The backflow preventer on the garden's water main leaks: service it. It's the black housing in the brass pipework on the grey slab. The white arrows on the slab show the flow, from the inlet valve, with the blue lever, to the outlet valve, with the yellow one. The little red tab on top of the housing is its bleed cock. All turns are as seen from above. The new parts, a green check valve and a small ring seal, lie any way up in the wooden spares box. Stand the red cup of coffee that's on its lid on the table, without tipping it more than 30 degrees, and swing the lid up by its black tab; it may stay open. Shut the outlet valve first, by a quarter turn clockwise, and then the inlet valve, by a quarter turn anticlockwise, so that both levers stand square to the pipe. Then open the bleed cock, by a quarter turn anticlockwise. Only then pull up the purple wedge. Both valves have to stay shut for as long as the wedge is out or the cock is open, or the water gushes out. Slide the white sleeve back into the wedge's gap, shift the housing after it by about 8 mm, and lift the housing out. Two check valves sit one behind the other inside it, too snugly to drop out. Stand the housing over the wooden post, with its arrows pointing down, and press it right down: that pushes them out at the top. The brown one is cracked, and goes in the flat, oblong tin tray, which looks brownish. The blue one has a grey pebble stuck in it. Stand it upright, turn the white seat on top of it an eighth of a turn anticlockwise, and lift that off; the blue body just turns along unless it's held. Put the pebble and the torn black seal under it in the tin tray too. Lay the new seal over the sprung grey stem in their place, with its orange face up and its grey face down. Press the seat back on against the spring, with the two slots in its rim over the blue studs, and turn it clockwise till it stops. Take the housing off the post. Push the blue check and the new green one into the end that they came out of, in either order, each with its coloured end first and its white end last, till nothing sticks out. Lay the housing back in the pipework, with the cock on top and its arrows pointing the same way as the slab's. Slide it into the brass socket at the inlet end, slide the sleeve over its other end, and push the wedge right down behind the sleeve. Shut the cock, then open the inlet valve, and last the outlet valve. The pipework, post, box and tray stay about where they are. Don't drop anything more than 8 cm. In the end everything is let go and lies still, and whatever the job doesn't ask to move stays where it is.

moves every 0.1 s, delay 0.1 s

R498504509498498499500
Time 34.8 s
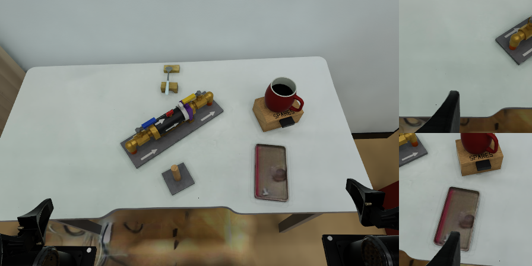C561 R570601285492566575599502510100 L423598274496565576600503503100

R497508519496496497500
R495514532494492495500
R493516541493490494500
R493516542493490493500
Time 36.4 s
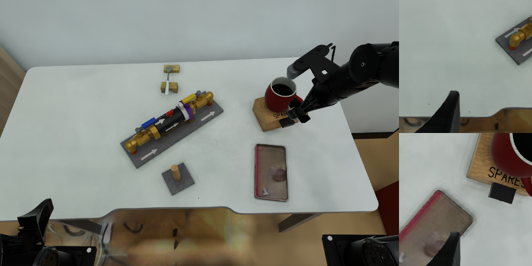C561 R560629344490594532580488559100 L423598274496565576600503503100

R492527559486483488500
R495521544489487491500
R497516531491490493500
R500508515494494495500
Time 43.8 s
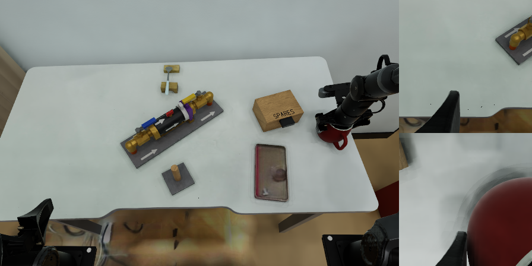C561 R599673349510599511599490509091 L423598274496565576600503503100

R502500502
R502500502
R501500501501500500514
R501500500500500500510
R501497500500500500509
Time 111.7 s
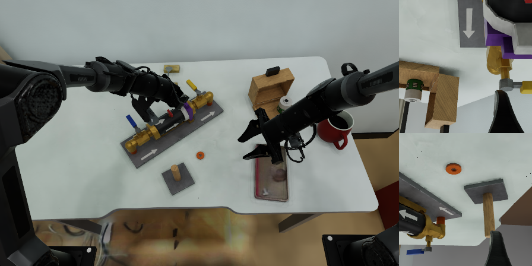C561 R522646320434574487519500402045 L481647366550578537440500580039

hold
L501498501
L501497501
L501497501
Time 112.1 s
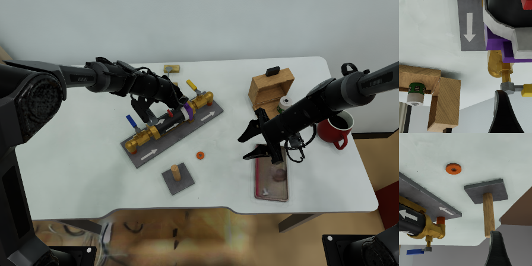C561 R522646320434574487519500402045 L481647365549579537441499581039

L501497501
L501497501
L501497501
L501497501
L501497501
L501497501
L502501502
L502505502
L504512503
L505519504
L506523505
L506524506
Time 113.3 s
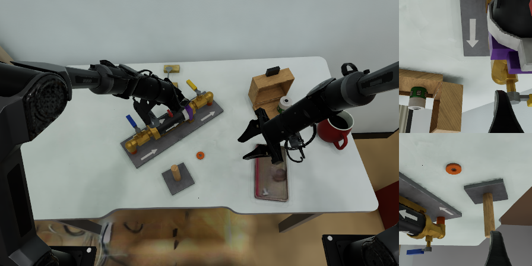C561 R522646320434574487519500402045 L482651365550579536442500581039

L504520506
L503515506
L501508505
L501503505
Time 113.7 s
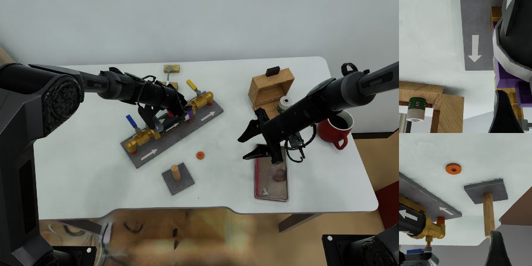C561 R522646320434574487519500402045 L483658366550579536442500581039

L500501504
L500501504
L500501503
L500501503
L500501503
L500501503
L500501503
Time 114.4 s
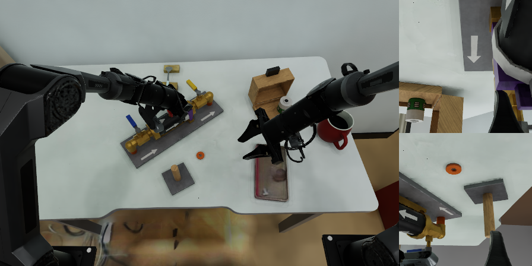C561 R522646320434574487519500402045 L483658366550579536442500581039

L500501503
L500501502
L500501502
L500500502
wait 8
L500500500500500500461
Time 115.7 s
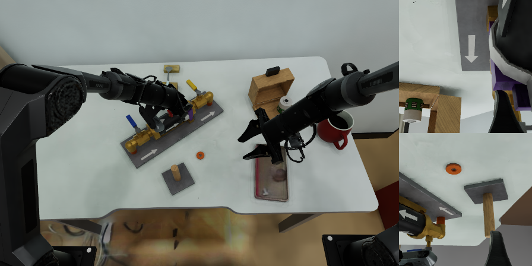C561 R522646320434574487519500402045 L483658367549579537441499581039

L500500500500500500461
L500500500500500500474
L500500500500500500475
L500496500500500500475
L500491500
L499481500
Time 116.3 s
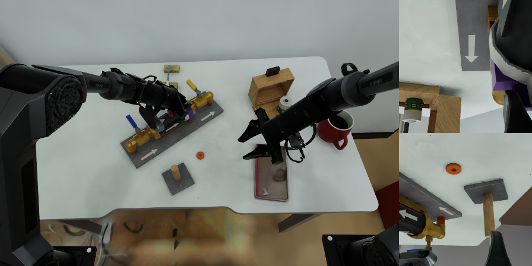C561 R522646320434574487519500402045 L483658367549579537441499581026

L499471499
L499456500
L500447498
L490444505505502504490
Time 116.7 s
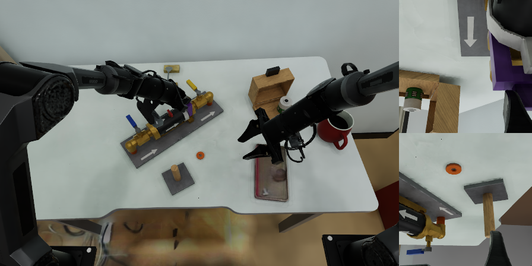C561 R522646320434574487519500402045 L483650367549579537440499580026

L481445510510503508490
L460456521518506517490
L441467530524507525490
L427476535527510533490
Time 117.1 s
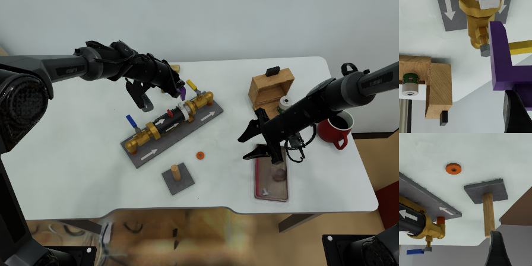C561 R522646320434574487519500402045 L478634371543579544446484583026

L420480537529511537490
L421481531528515540490
L423482526527517541490
L426484519523518542490
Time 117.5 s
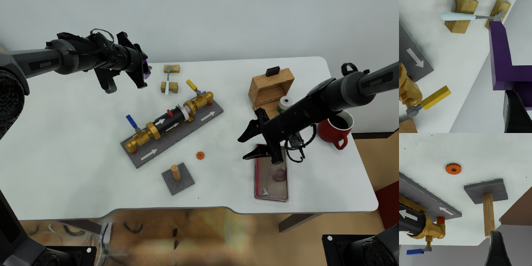C561 R522646320434574487519500402045 L454628382521575563471444577026

L429486515521518544490
L428489509517518546490
L427492505514517548490
L429496499510516549490
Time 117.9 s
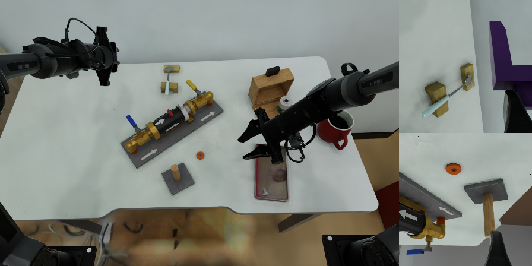C561 R522646320434574487519500402045 L433626386503566575517426565026

L430498495508515550490
L437502491505517548490
L444505490504519547490
L457513487502525545490
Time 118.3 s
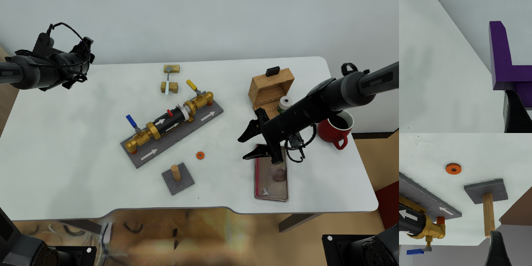C561 R522646320434574487519500402045 L412627385487558580563442552026

L467522485500529543490
L482535480498533539490
L493544476496537536490
L507553469495540529490
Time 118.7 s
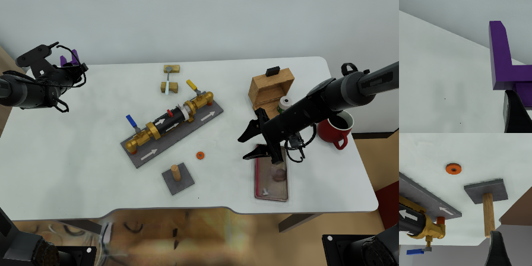C561 R522646320434574487519500402045 L401636380488553584594479527026

L517559464495542523490
L526563459495541514490
L531563456495539508490
L531561459495532502490
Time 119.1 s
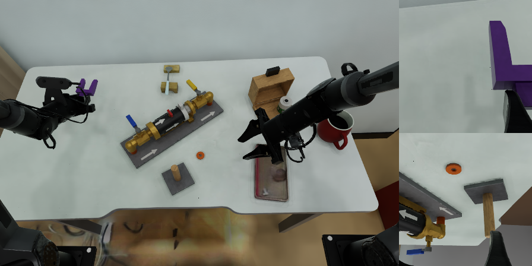C561 R522646320434574487519500402045 L405655368512558580599502483026

L529558462496526499490
L520548475497516498490
L511538487500509499490
L503522497502504499490
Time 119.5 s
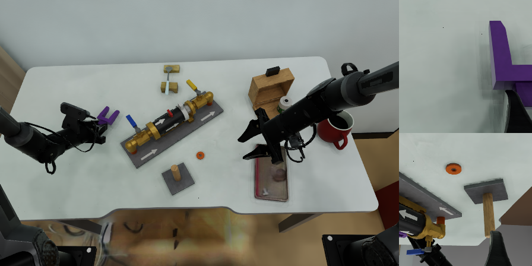C561 R522646320434574487519500402045 L414675357532563570591500458026

L500511501503502499490
L499502502
hold
hold
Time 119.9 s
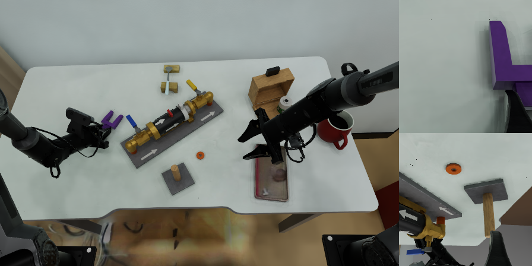C561 R522646320434574487519500402045 L414680357534562570590500456026

hold
hold
hold
hold
hold
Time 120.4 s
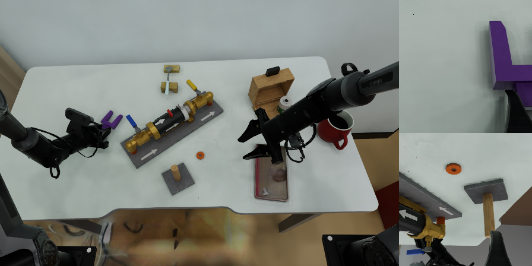C561 R522646320434574487519500402045 L414680357534562571590500456026

hold
hold
hold
L500501500500500500517
L500501500500500500517
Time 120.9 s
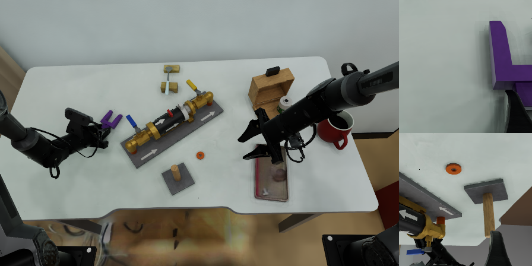C561 R522646320434574487519500402045 L414679357534561571590500456026

L500498499500500500514
L500495498
L498481494
L497468491
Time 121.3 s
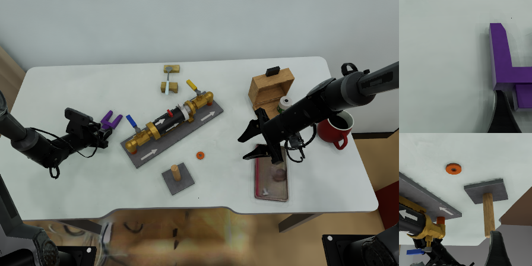C561 R522646320434574487519500402045 L414678357534561572590501456041

L491460496500499506500
L486461502500497511500
L479468519500494523500
L473473534500491533500
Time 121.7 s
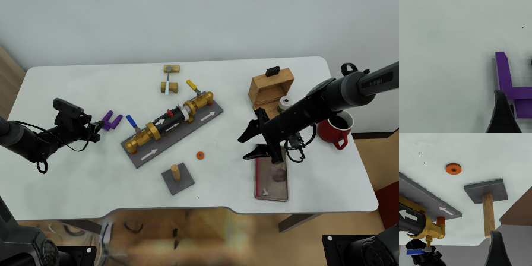C561 R522646320434574487519500402045 L410665358529561574590509457041

L483478538496491536500
L493478538493491534500
L518481528489495523500
L539485519485499513500
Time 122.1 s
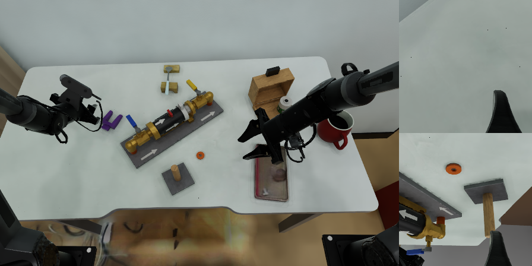C561 R522646320434574487519500402045 L406659370499569573583541462041

L559489508484504502500
L572491502483508496500
L578492494484510492500
L580492489483512492500
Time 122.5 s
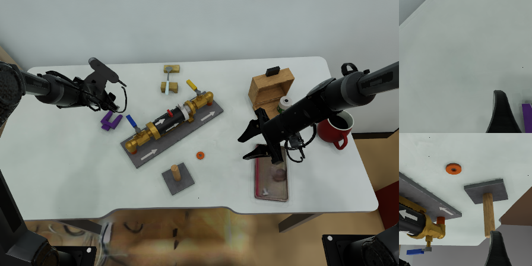C561 R522646320434574487519500402045 L424655375499579561577539450041

L579492483484512491500
L579491479484513491500
L579489476485514489500
L579487474486515487500
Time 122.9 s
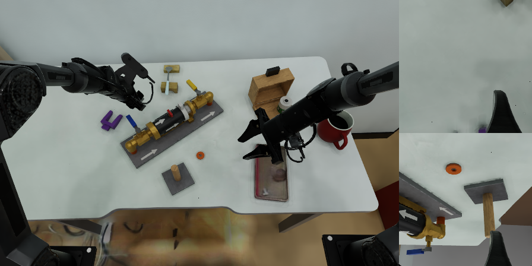C561 R522646320434574487519500402045 L448653370513588546572524435041

L575488473488516486500
L572489472490516485500
L552495478493512489500
L535501484495508492500
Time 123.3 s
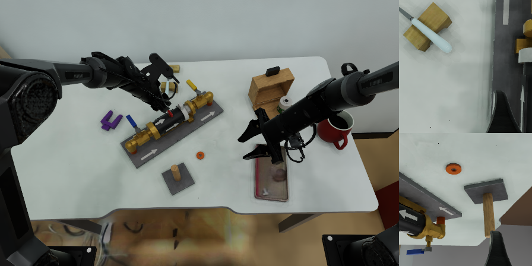C561 R522646320434574487519500402045 L470650364532589533562507422041

L519503491496504495500
L511503493497502497500
L508501494497501498500
L507499495497501498500
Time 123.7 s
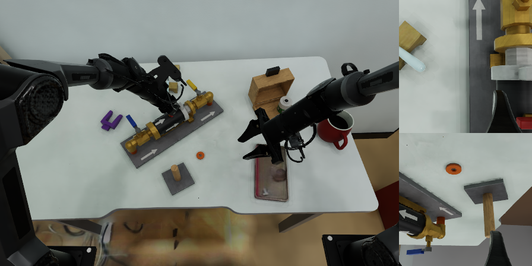C561 R522646320434574487519500402045 L475651362536588530559503419041

L507499495497501498500
L507499495498501498500
L506500494498501499500
L506500495497501499500
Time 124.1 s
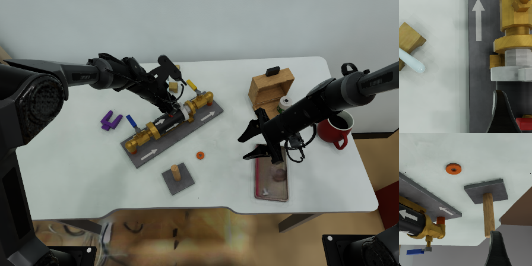C561 R522646320434574487519500402045 L475651362537588530559503419041

L506500495497501498500
L506500494498501498500
L506500494
L506500494
L505500494
L505500494
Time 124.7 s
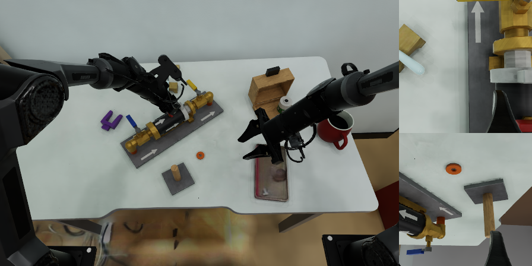C561 R522646320434574487519500402045 L476651362537588530559503419041

L505500494
L505501494
L504501494
L504500494
L504501494
L504501494
L504501494
L504501494
L504501494
L503501495
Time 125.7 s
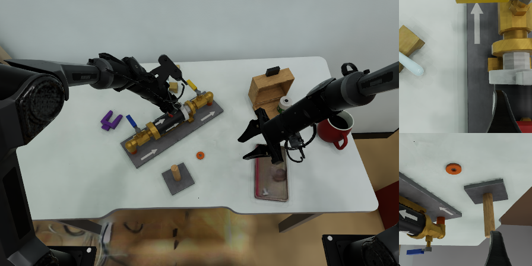C561 R522646320434574487519500402045 L476651362538588530559502419041

L502501496
L501500497
L501500497
L501501496498501500460
L501500496498501500460
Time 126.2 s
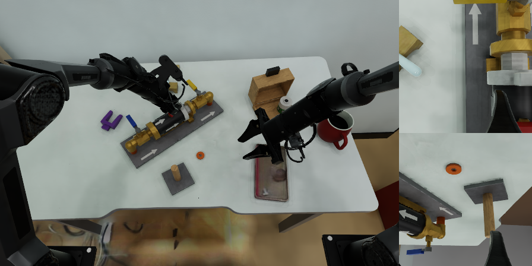C561 R522646320434574487519500402045 L476651362538588530559502419034

L500501496498501500473
L500503497499501500492
L500510497
L500517497
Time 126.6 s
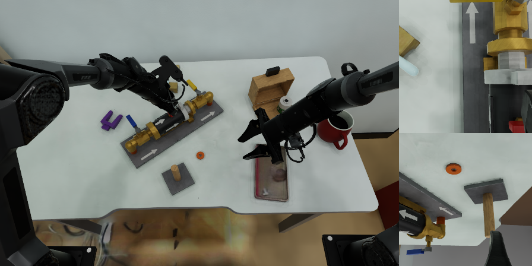C561 R522646320434574487519500402045 L477651361538588529558501419000

L502521498
L503520500
L508512505
L513505509
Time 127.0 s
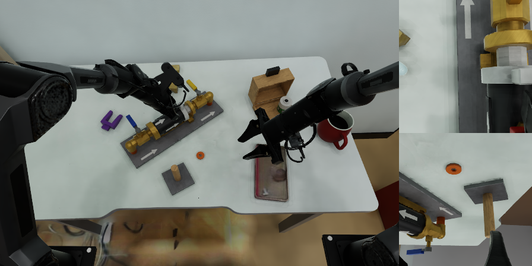C561 R522646320434574487519500402045 L477657360538588527558500418000

L517499514
L518497515
L514496512
L511496509
